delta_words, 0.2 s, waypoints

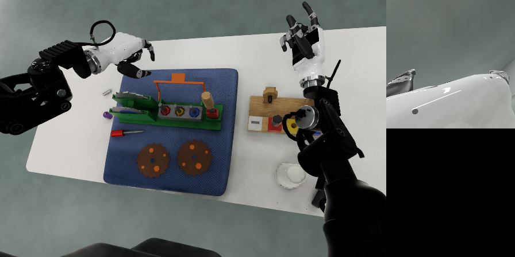R 140 471 392, -31 -70 64, 46 48 75, 96, tips -34 81 226, -22 195 195, -40 120 159, -60 125 150, -80 130 142. L -225 517 320, 51 86 -6, 30 -12 95, 31, tips 36 122 223, 31 169 208, 41 123 159, 61 128 151, 82 135 145. Camera 745, -20 95 25, 98 20 0

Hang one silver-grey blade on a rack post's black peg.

Rt500500500 L left 12 up 3 near 6 tipaway 0 close 2t500501500i500500500
